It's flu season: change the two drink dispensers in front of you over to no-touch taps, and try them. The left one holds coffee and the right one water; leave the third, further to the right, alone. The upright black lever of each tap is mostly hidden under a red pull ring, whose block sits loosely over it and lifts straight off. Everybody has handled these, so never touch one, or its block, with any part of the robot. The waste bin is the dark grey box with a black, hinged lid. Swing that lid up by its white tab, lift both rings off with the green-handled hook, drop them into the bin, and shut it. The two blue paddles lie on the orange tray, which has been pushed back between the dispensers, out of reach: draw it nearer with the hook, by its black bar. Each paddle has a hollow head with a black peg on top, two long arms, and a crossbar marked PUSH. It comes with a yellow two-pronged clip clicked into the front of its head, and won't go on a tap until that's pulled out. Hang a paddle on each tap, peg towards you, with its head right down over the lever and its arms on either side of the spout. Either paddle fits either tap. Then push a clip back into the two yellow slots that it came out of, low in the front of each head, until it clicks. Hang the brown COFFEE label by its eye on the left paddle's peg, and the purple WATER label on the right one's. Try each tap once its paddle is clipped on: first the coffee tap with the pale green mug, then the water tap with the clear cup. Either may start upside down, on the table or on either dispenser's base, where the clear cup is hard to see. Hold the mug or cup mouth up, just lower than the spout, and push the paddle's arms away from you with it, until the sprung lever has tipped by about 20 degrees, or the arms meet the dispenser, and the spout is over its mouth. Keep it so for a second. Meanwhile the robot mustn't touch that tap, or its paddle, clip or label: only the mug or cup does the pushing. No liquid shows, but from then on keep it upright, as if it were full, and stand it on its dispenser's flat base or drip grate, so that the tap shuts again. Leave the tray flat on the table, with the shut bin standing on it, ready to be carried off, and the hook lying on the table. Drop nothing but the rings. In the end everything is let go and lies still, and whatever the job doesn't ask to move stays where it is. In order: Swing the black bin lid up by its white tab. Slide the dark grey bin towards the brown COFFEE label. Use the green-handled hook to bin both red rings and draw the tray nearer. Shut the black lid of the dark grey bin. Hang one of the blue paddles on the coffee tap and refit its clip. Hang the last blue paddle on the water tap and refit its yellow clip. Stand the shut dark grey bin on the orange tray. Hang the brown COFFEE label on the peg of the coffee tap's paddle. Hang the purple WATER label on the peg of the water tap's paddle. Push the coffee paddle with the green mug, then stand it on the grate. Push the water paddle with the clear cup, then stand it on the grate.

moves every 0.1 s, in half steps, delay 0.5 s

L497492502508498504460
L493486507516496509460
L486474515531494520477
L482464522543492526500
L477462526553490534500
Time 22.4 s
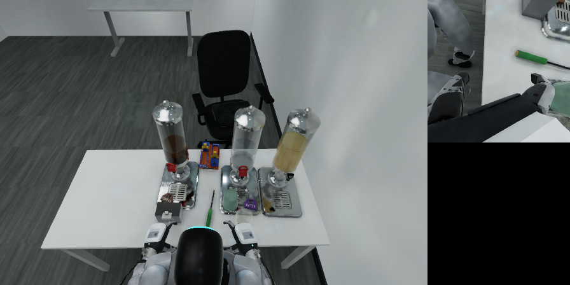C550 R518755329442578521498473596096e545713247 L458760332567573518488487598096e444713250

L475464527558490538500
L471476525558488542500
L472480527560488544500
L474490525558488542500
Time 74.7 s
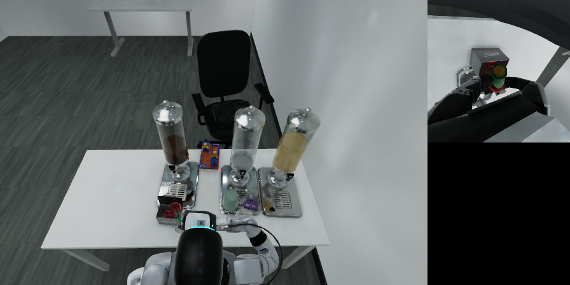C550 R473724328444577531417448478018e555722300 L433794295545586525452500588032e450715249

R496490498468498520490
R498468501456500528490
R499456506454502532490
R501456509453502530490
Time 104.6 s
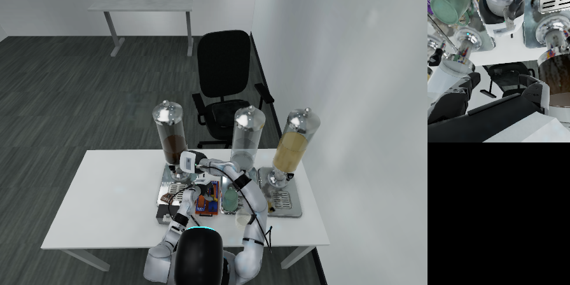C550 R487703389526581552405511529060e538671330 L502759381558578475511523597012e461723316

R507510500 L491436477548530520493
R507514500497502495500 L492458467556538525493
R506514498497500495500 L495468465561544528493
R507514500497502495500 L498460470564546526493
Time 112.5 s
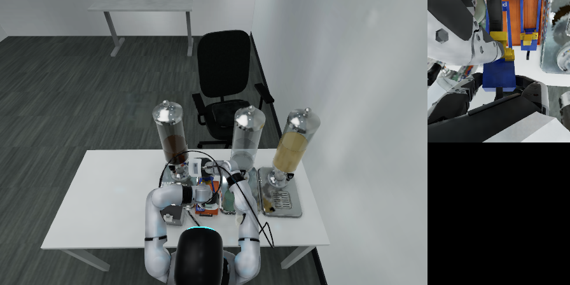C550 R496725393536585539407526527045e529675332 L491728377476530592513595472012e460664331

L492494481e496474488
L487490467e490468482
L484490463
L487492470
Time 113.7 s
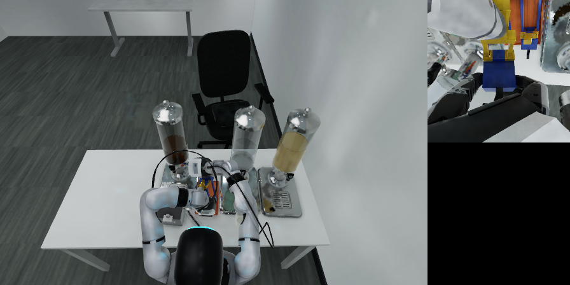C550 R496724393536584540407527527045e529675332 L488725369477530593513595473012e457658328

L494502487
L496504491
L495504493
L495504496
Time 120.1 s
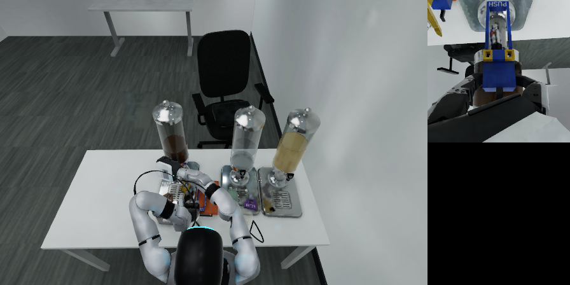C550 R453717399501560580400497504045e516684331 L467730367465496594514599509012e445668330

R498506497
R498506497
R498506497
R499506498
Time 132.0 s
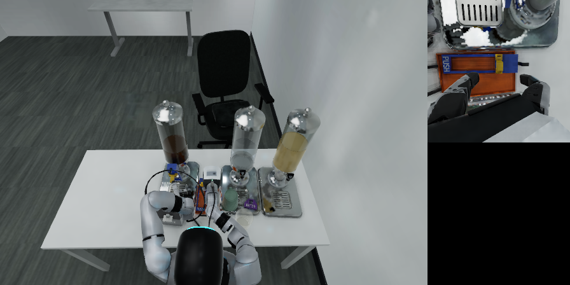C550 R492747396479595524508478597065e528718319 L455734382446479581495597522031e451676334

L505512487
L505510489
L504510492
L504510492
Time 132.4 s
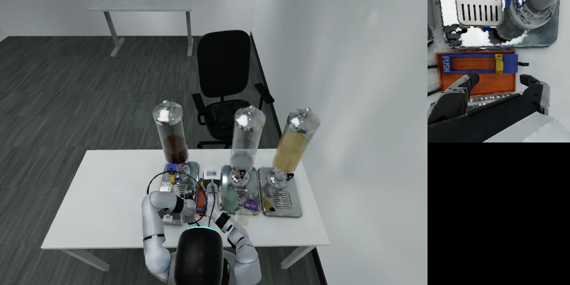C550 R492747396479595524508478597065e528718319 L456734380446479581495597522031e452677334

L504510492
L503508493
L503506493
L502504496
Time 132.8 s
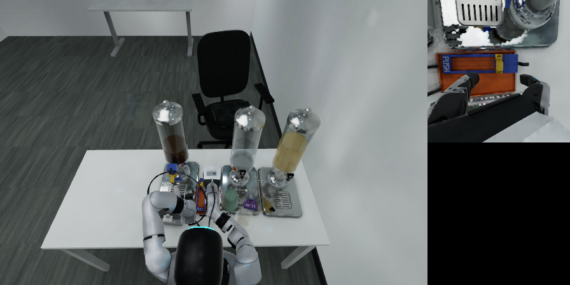C550 R492747396479595524508478597065e528718319 L457735379446479581495597523031e452677334

hold
hold
hold
R495514503500500500465 L502494499499498496500
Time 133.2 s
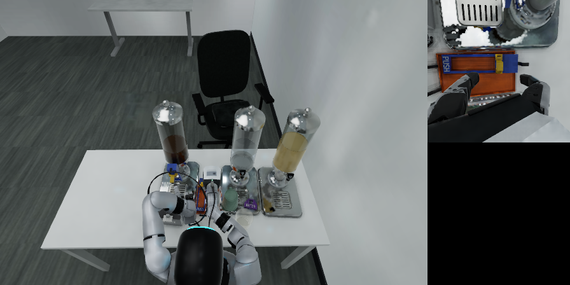C550 R492747396479595524508478597065e528718319 L457735379446480582496598522031e452677334

R492530506500500500465 L502486499499498491500
R492534506498500501484 L506466501498492480500
R496530505 L508448502497488471500
R501520502 L511436502494484463500
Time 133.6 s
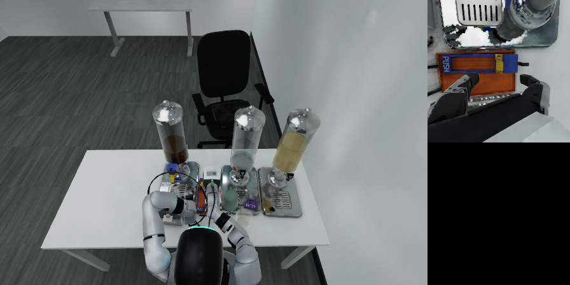C550 R492747396479595524508478597065e528718319 L457736378446480582496598521032e452677334

R502512499 L512434504492482460500
R501506497 L513436505492480457500
R501506497 L513438508492476457500
R499504498 L519438506494476456500
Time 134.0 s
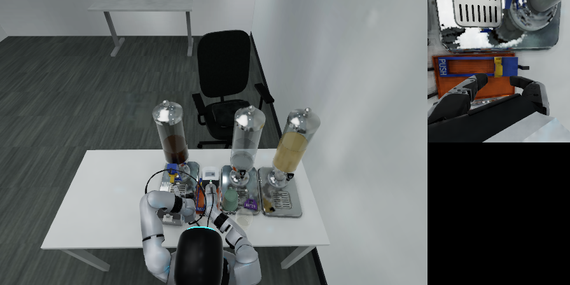C550 R490750397479595524508477597034e526719318 L458732378442485580502598520032e450674333

R499506498 L526436506495476457500
R501506497 L537436501495478455500
R501504497 L548436499497478453500
L559440493497482453500
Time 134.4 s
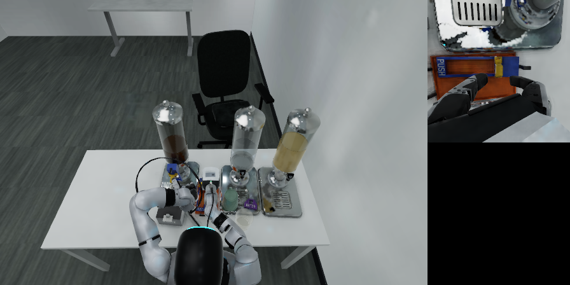C550 R491752397479595524508477597034e525719318 L459722379433500574519596518032e446665329

L563442493497484453500
L568446492497488456500e517486496
L571448494497488456500e519490499
L577450495495490455500
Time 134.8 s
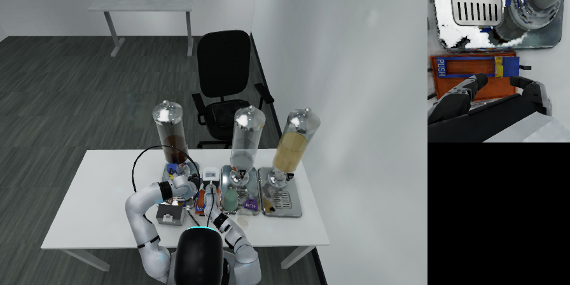C550 R491752397479595524508478597034e525719318 L463711380425519563539590519032e445659325

L575452497496492452500
L580460500495492450500
L587464506494494449500
L589478516492496450500
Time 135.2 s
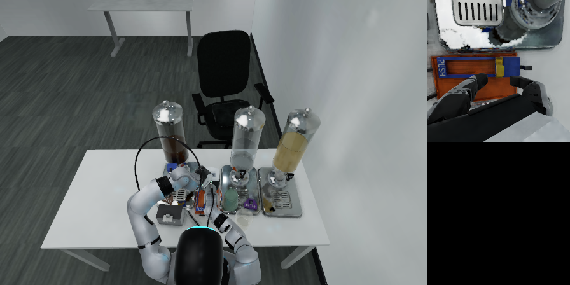C550 R491752397479595523509478597034e525719318 L475701378427541555560577522032e449654324

L583486525494494449500
L566500532494496456500
L550504534495496465500
L534500528497498475500
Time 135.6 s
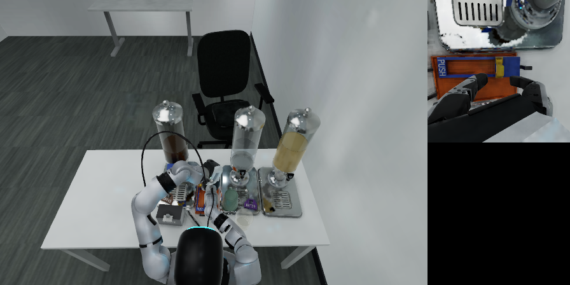C550 R491752397479595523509478597034e525719318 L487695378436559549575562524032e453653324

L523496523499496481500
L512492514501498487500
L508490509500498490500
L505488504502500492500
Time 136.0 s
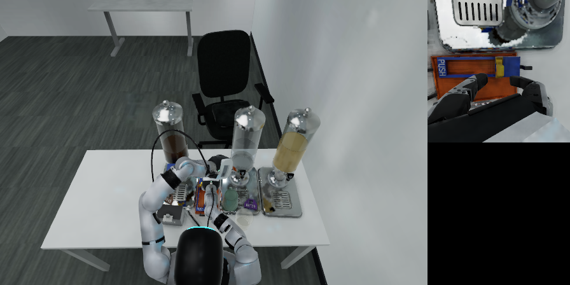C550 R491752397479595523509478597034e525719318 L500696381451575544587543522032e457656327

L505488504501498494500
L506488501
L506490501
L503488501
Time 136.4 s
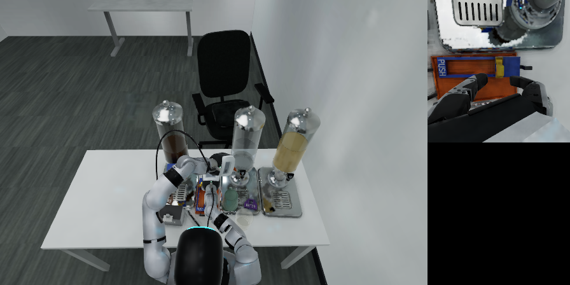C550 R491752397479595523509478597034e525719318 L503697384456579542590537523032e459658328

L503490501
L503494501
hold
hold
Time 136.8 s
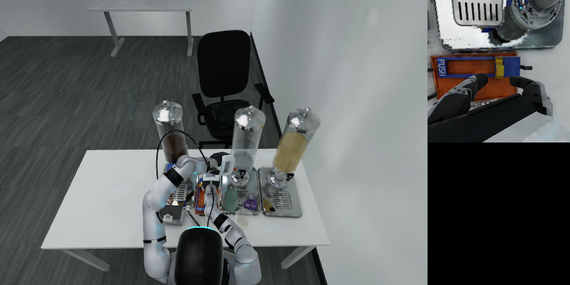C550 R491752397479595523509478597034e525719318 L503697385457579542590537523032e459658328

hold
R496514505
R493526507
R493528507
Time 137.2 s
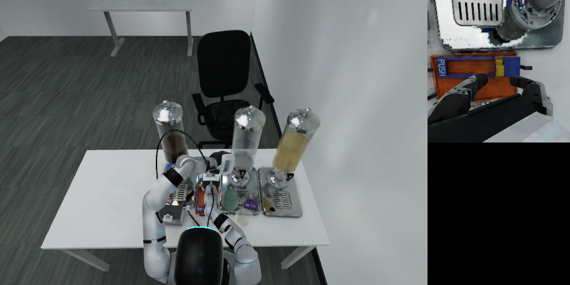C550 R491752397479595523509478597034e525719318 L503696385458580542590535524032e459658328

R496522508
R497516509
R494516509
R493512507
R495512506
R495512506
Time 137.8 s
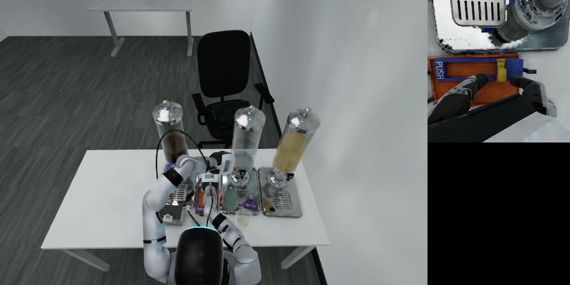C550 R490756397479595523508479597034e523719318 L503696385458580542591535524032e459658328

R496512508
R495506506
R495500503
R497496502
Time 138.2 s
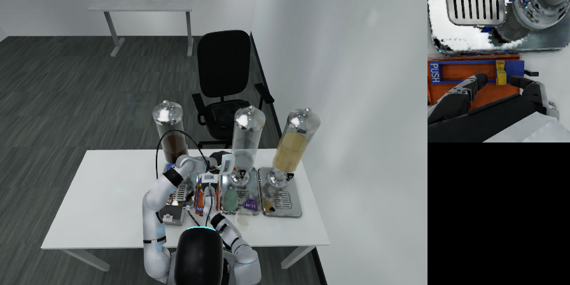C550 R489760398479595523509478597034e521718318 L503696385458580542591535524032e459658328

R497494502
R497494502
R497494502
R497496502
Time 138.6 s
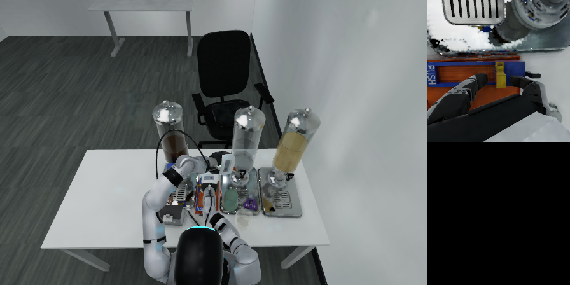C550 R489762398479595523509479597034e520717318 L503696385458580542591535524032e459658328

R497496502
hold
hold
hold
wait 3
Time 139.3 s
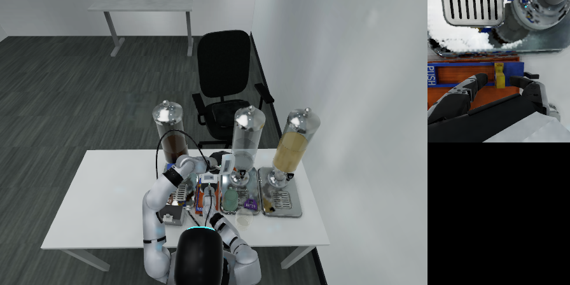C550 R488761399478595523509478597034e520717319 L503696385458580542591535524032e459658328

hold
R500500500500500500466 L500500500499500498533
R500500500500500500466 L499500498498500497533
R500500500500500500492 L499502498495500493519
R500500500500500500494 L498506497494498492506
R500500500500500500494 L498508497492498491500
R500500500500500500494 L496510498492496491500
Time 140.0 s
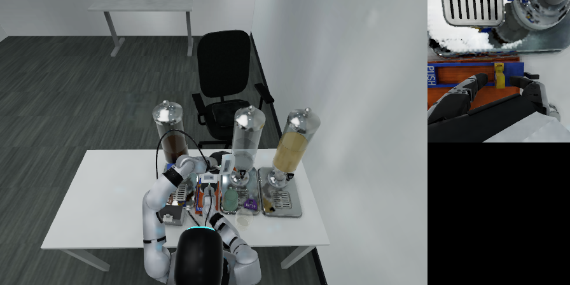C550 R488761399479595523509478597023e519717319 L503696385458580542591535524039e459658328

L498510497490496490500
L498510497489496488500
R500482500 L499508498490496490500
R502464499 L497508499490496490500
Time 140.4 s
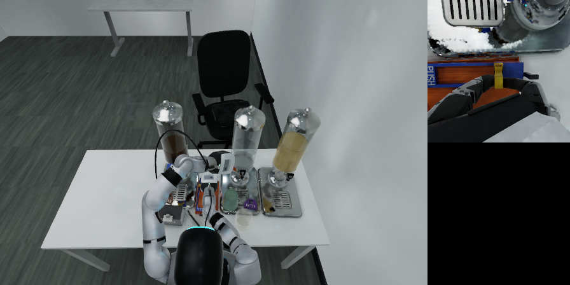C550 R488761399479595523509478597011e519717319 L503696385460582541592532524061e458658328

R502434503511496502494 L498510497490498490500
R507416510521494502494 L498510494489498488500
R513418508545488508494 L499508496489498488500
R522428507561484511494 L499508496489496488500
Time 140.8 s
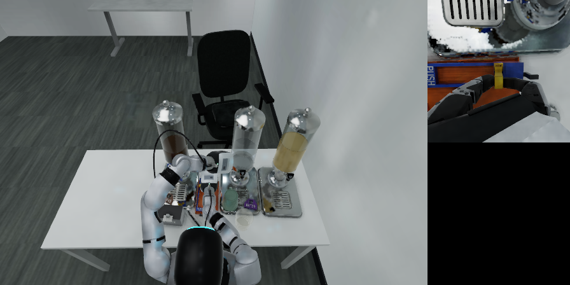C550 R488761399478595523509478597011e520717319 L503697385464586536593529524061e457659329

R525422487573482515494 L499508496489498488500
R527406476577484517494 L501508494489498488500
R527390452580484520494 L499508496491498487500
R531384435580484520494 L501508494491498487500
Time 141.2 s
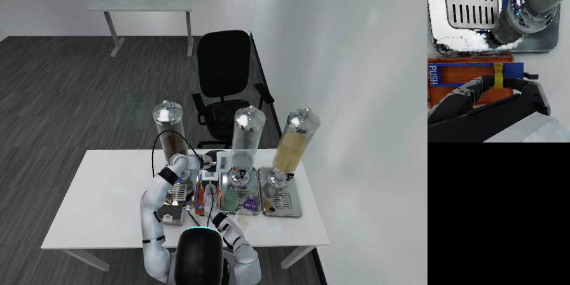C550 R489752399477593529507472596011e525719317 L503698384468590531594524525061e456660329

R532384417574484519494 L501508494491498487500
R532388410568486521494 L504506492489498488500
R527404416556490517494 L504506495490498490500
R523422428545492515494 L504504495492498491500
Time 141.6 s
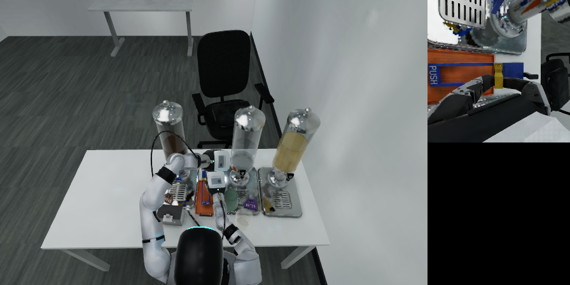C550 R495743396466574558501439579011e535726307 L502699384473593526594520526061e455661330

R522444448531496510494 L503506493493500493500
R521460464522498507494 L504504492495502493500
R516476481511500505494 L504504495
R514488493505502504494 L504502495
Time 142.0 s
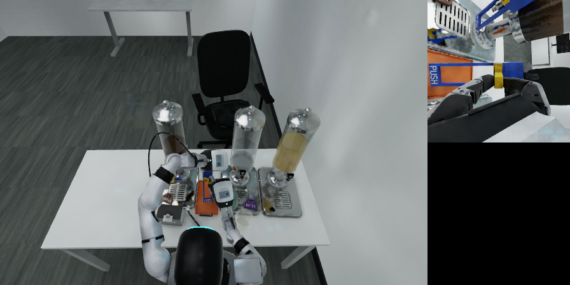C550 R498729385455547576502415553011e544729296 L502700384478595521595516527061e453662330

R515494497 L507502495
R516498499 L504502495
R516498501
R516498501
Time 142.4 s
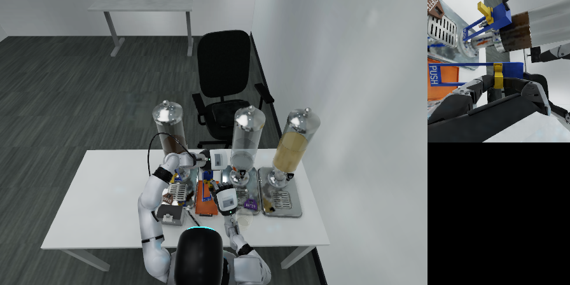C550 R500718374447526581506406534011e547729291 L501700384481597518595513528061e453663330

R513498501
R507498500
R504498499
hold
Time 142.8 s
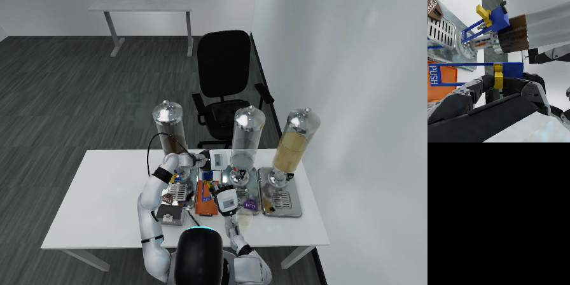C550 R500717374447525581506406533011e547729290 L502700384482597518595512528061e452663330

hold
hold
hold
L496518505502504503500
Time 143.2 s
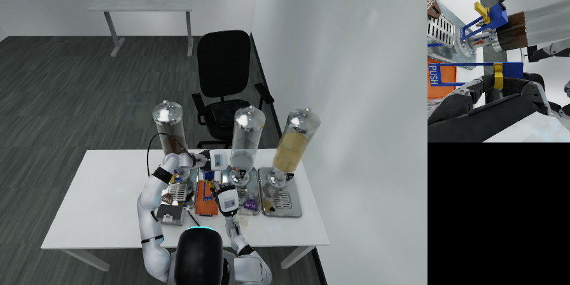C550 R501717374448524582507406533011e547729290 L502700383483597517595512527062e452664330

L494534509505506507500
L491540511506508508500
L490526510505504507500
L488522508503502505500
L490522507
L491524508
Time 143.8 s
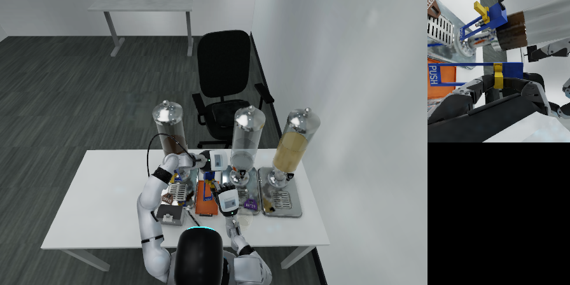C550 R501717374448524582507406533011e547729289 L502702383483597518596512526062e452664330

L493520507
L491518508
L493516507
L493514507
